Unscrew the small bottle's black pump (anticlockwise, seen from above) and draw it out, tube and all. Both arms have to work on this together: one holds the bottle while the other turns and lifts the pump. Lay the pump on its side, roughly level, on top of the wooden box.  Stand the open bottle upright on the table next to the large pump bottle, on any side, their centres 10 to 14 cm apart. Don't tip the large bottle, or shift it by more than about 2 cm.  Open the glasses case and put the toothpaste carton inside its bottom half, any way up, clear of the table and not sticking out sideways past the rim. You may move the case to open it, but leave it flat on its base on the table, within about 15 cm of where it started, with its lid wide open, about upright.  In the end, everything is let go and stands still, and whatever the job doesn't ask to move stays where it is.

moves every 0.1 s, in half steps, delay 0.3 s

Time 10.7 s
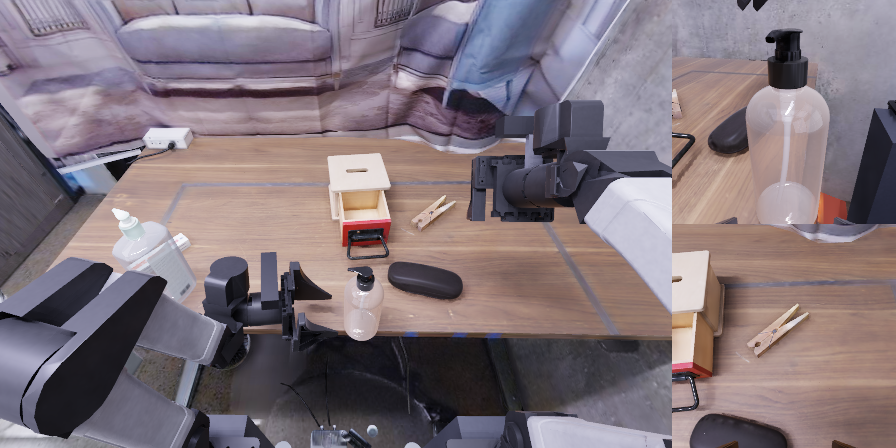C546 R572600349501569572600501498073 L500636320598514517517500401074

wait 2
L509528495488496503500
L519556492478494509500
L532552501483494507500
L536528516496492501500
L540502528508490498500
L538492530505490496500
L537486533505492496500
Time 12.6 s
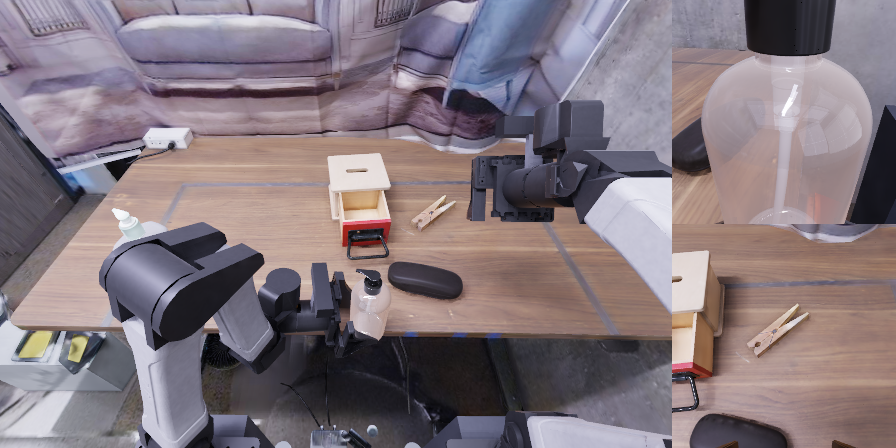C546 R572600349501569572600501498073 L519646320598516515515500401074

L510484520503496495477
L510484520503496495484
L510484520503496495485
L507486517501496496485
L505492509499498498485
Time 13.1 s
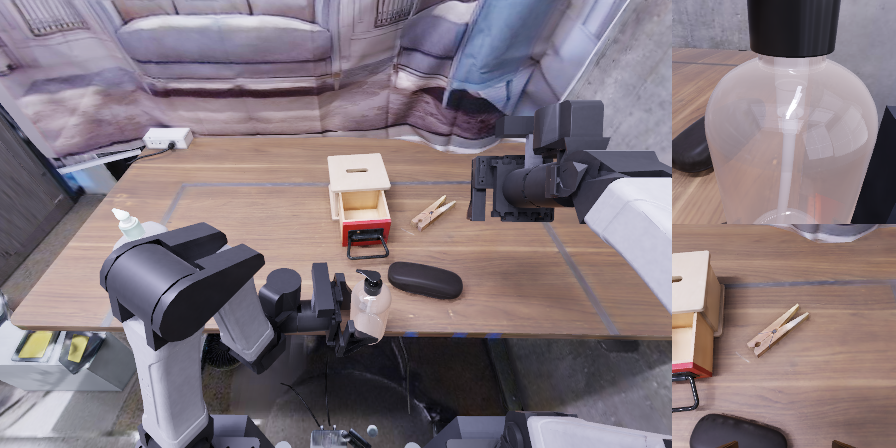C546 R572600349501569572600501498073 L520645321598516515515500401066

R479484513500502513482 L505466509507498494490
R455468526499502525482 L506438513514498492490
R437470521488506537494 L497414526521490494490
R423488506476506545508 L493398540530480495490
R419504495466506548500 L479414554530468504490
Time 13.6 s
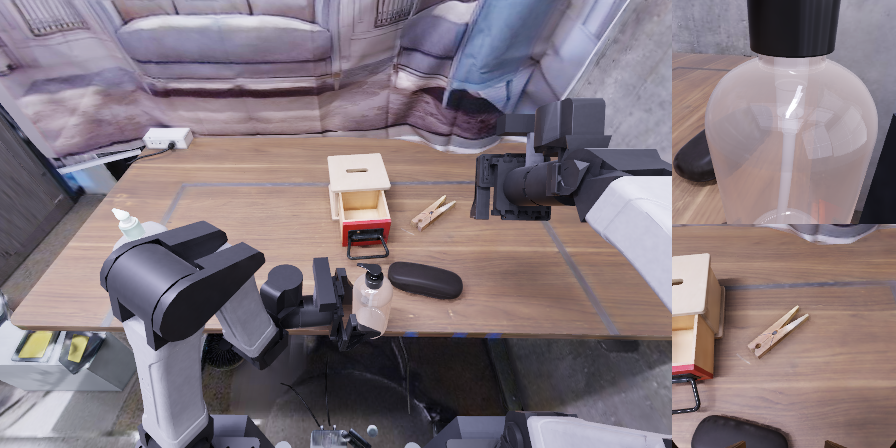C546 R571596351499568574600504497047 L521643323598514517517500401066

R419506493465508550500 L466436562529460514490
R418500491465508550500 L458456563529454521490
R417498487463508551500 L455458566533452521490
R417496487462508549500 L453460568534452523490
R416496485460508549500 L449466567533452526490
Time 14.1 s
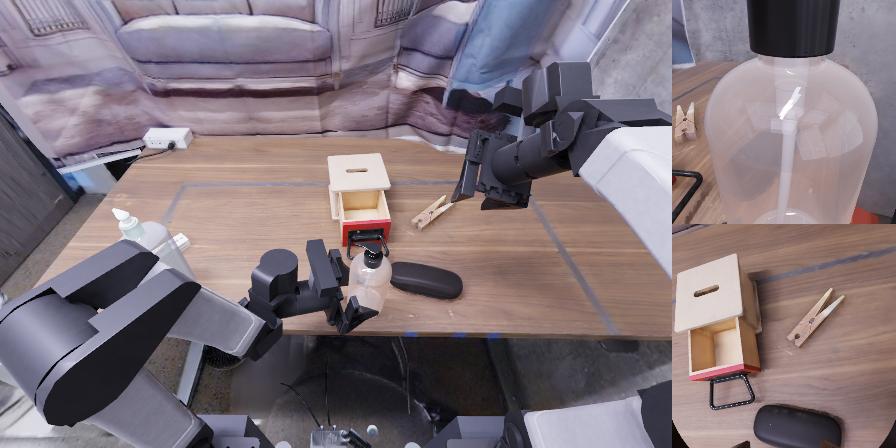C546 R559593350485577563596526491055 L517632329593517532531508405066

R418496485460510547500 L447464566533452528490
R420494482460510547500 L444464565534452530490
R420492482458510548500 L442462563534452530490
R419490480458510548500 L440462564534452530490
R421490480455510547500 L440464559532452530490
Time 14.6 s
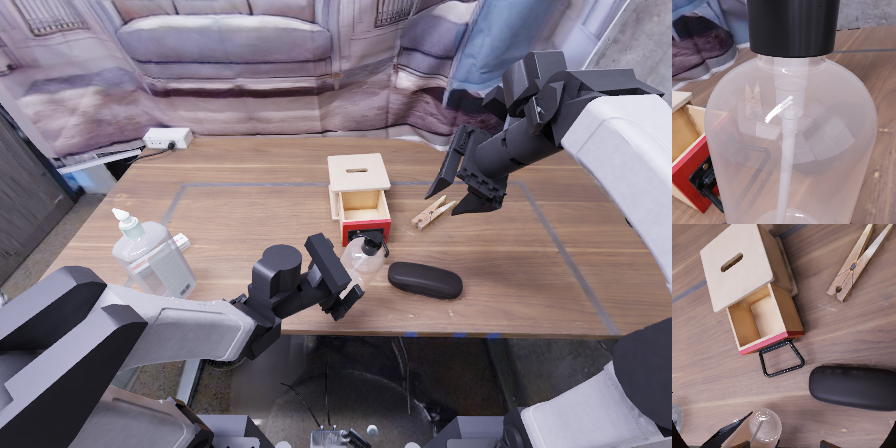C546 R545591347466582546585548477055 L509631338576527559553527419066

R423488479455510547500 L443466554529456529490
R442492486467508535500 L457476538519468523490
R448494486467508531500 L460486533515472523490
R452496485469506528500 L467490529515474523490
R454500486466506527500 L468490526515476521490
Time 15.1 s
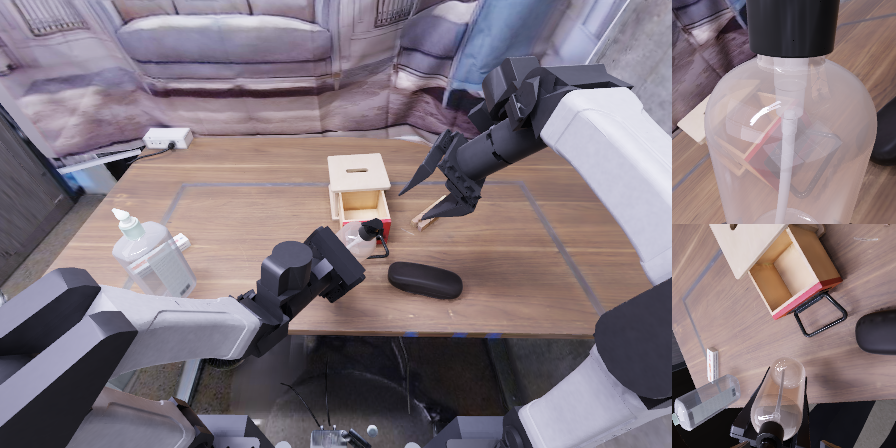C546 R531588343445578530566563458055 L500626349550526583566550444066

R463506488469504522500 L475490522511482517490
R474512495477504513500 L482482522513486515490
R483518499481504508500 L490478522514490512490
R488522502484502503500 L495478518514492511490
R490524503488502502500 L497480518512492511490
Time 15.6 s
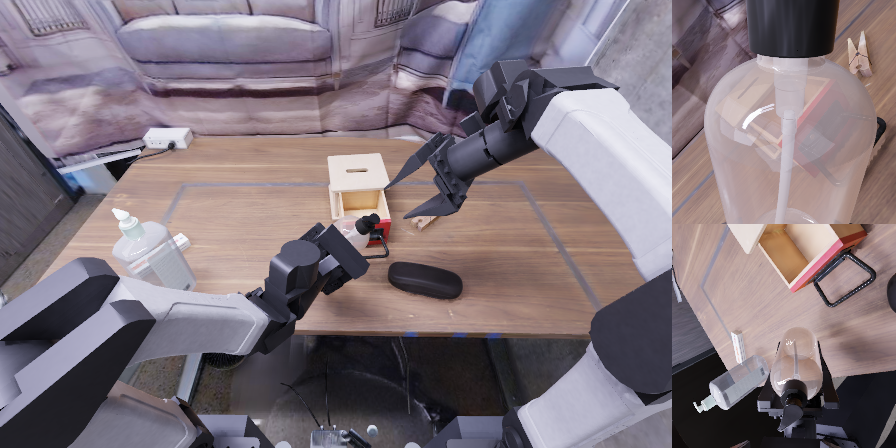C546 R526584342436573524556566450055 L495626353537525589567559455066

R491524505488502502500 L497482518512494511490
R491524505490502501500 L496482516511494509490
R492526502487502500500 L497486511509496508490
R492526500487500500500 L498490507506498507490
R494528500487500500500 L501490504504500505490
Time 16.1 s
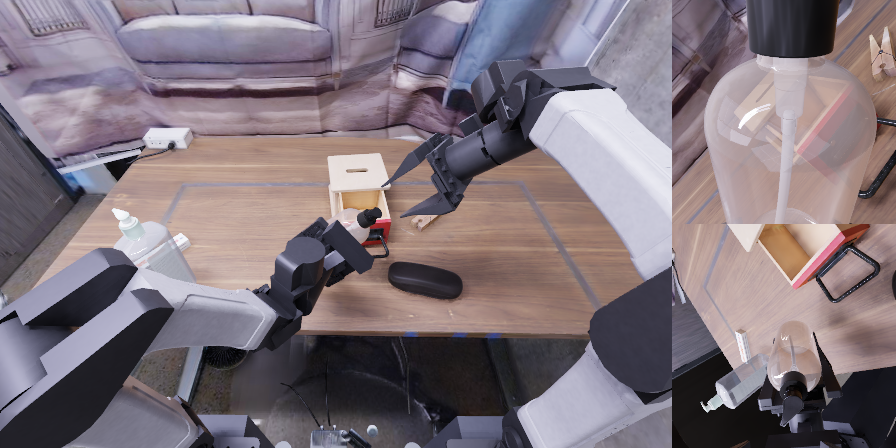C546 R525584342435572524554566447055 L494623356531520593567565464066

R494528500489500499500 L501492504504500505490
R494528500489500499500 L503492503
R496526499489500499500 L503492503
R498518501491500498500 L502492501
R500510500 L501496502
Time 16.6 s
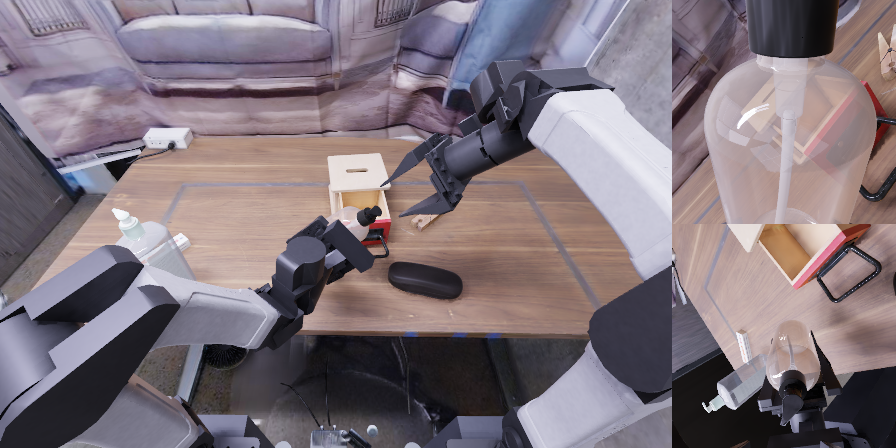C546 R524584342435572524553566447055 L494623357529519594567566466066

hold
hold
hold
R490522495494500500500
R481544493485498498500
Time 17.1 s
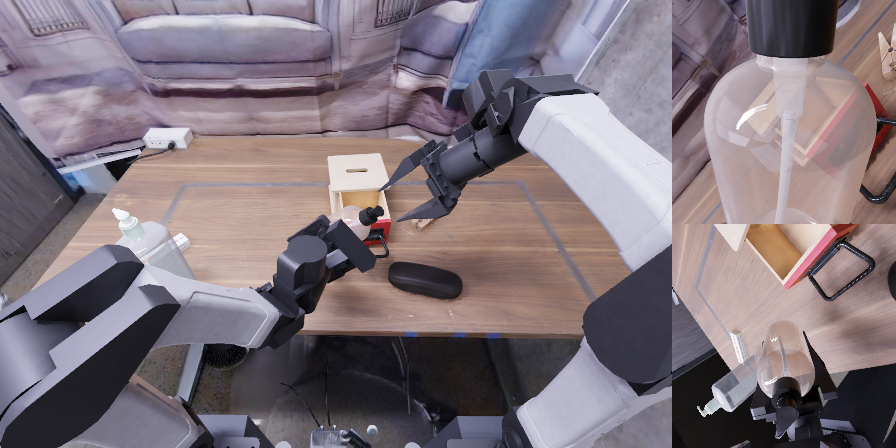C546 R524587343435573521554563444055 L494622357529518594565568467066

R471552502489500499500
R468548518
R479530515
R483528513
R482526516
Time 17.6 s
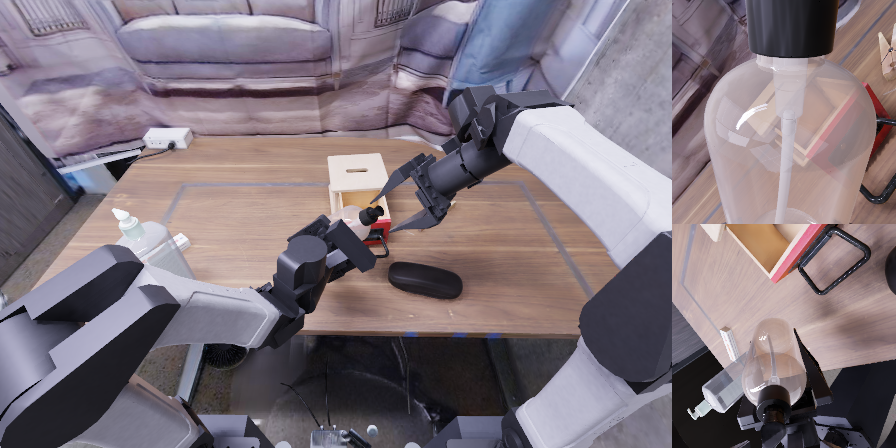C546 R519594342435574516554561442055 L494622357529518594565568467066

R482528516
R487518519504502499500
R495508525508502500500
R499500523510502499500
R500500515506502500500
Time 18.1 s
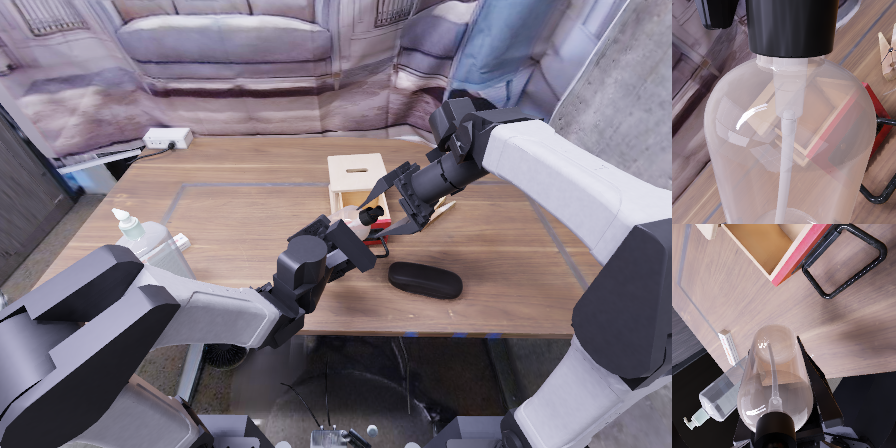C546 R515599344435574516554561442055 L494622357529518594565568467066

R502502512
R502502508
R502504508
R502504508501502498461
R502502508503502497461
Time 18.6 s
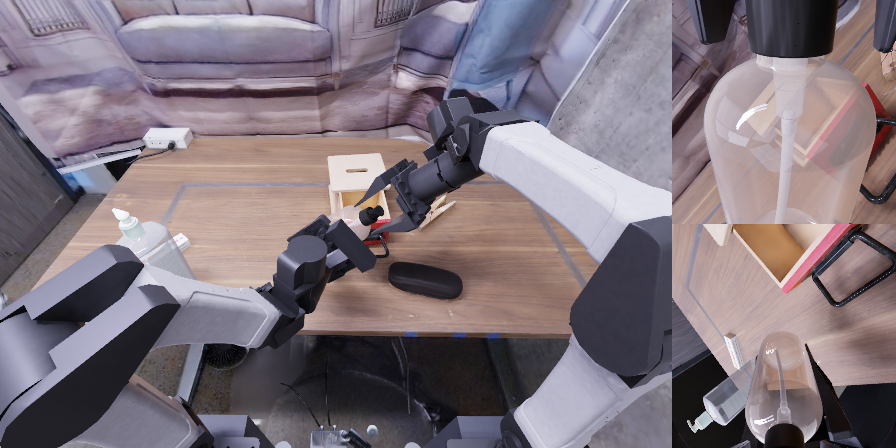C546 R514599346434573519553563444055 L494622357529518594565568467066

R502502506501502498475
R504502505501500498489
R504502505501500498489
R501502504502500499489
R503500503532468488490
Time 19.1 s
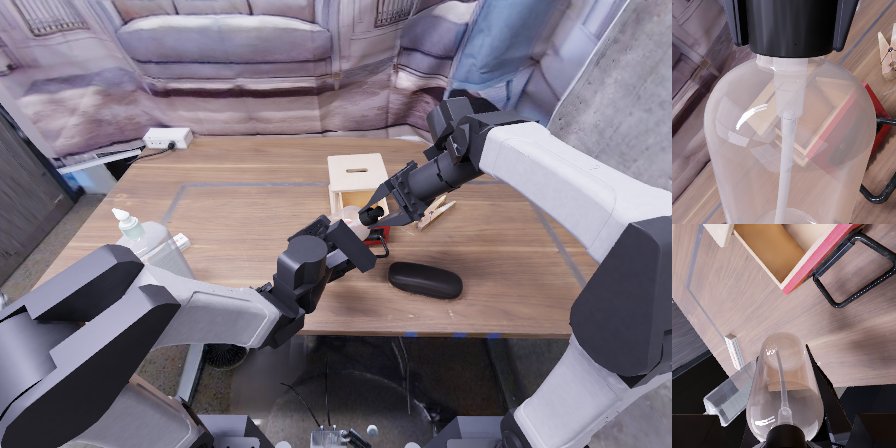C546 R514599346434573519553563444027 L494622357529518594565568467066

R503500503563434479490
R503498503590406471490
R503498503603392467490
R505496503609386466490 L504498499
R505496503611382465490 L504498499
R505494503611380465490 L504498499
R503492503609378466490 L504498499
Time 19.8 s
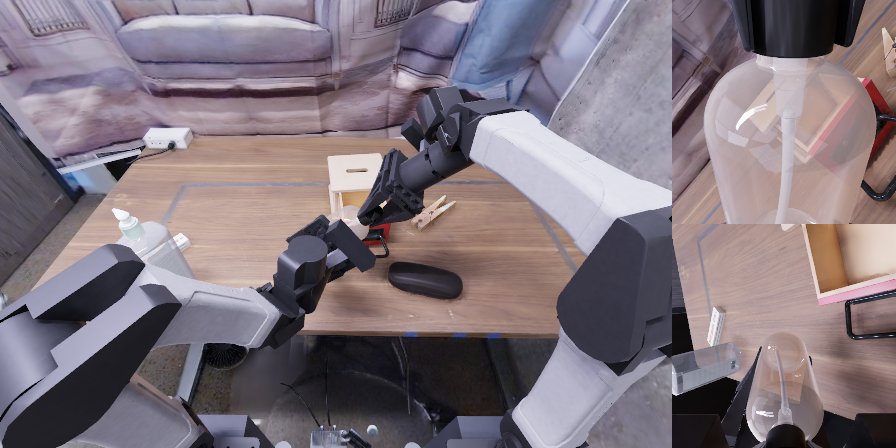C546 R514600347436574520576565507027 L493622357527518594565569468066

R504490501611378465490 L506496498
R504486499611378465490 L508492498501504498490
R508478493581410476490 L512492497501506498490
R512474490550442487490 L510492497501506498490
R507476489526468496490 L508494498
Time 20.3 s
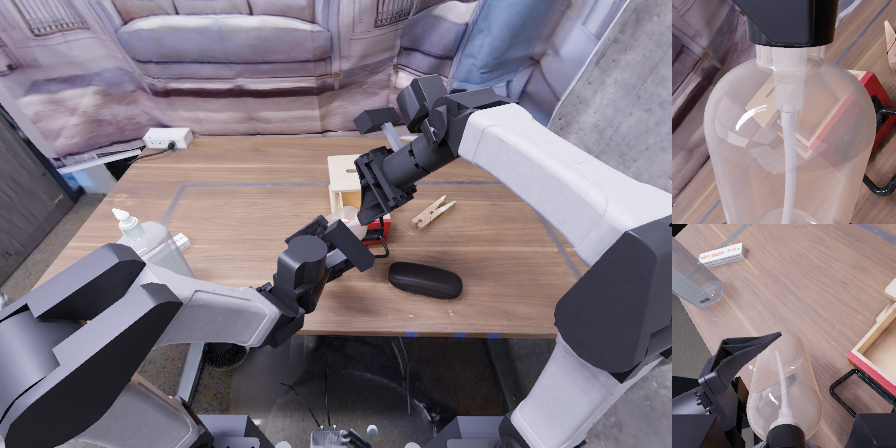C546 R515600348437574521555524580027 L492623358526519595565569468066

R503478491517480501490 L505496496
R502478491511488503490 L501496498
R502478491509492503490 L501496498
R502478491509492503490 L501496498
R502478491507494504490 L501496498
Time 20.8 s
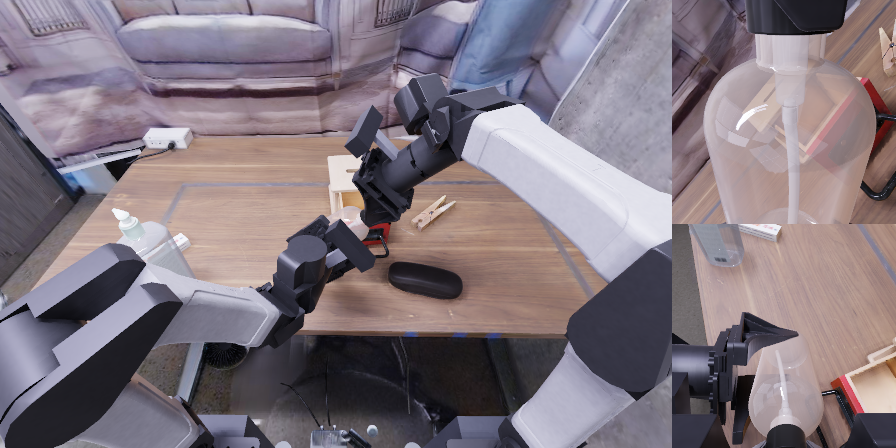C546 R516600347437575520530499595027 L493623357528519594565568467066

R500480492507494504490
R498486494
R499492496 L496508499
R497494497 L496510499
R497496497 L496508499
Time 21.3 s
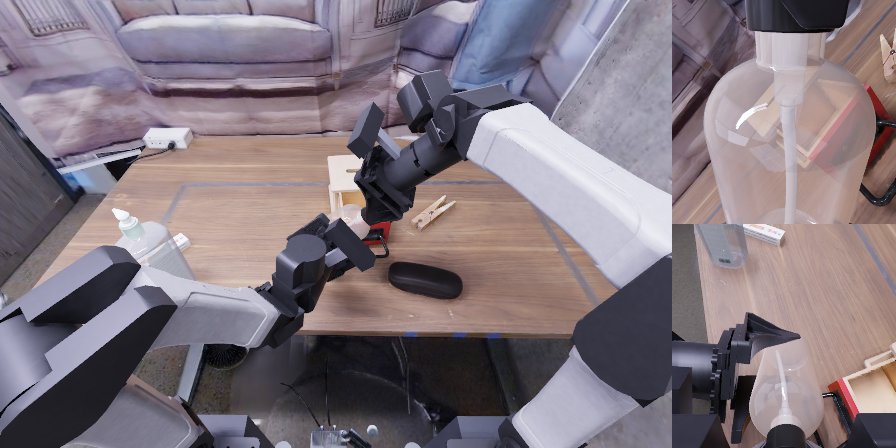C546 R517597347436574521527495596027 L494621357530517594565568467066

R497496497 L496508499
R497496497 L496508499
R497496497 L496508501
R497496497 L496508501
R497496497 L496508501
R497496497 L496508501
R498496499 L496508501
R498496499 L496506501
R496496499 L496506501
R496498499 L496506501
R498496499 L496506501
R498498499 L496506501
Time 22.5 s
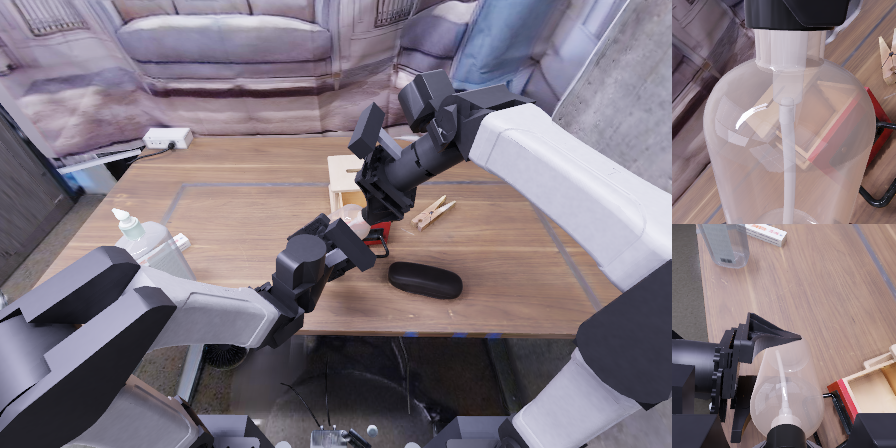C546 R517597347436574521526495596027 L494621357530517594566568467066

L496506501
L496506501
L496504501
L496504501
L498504501
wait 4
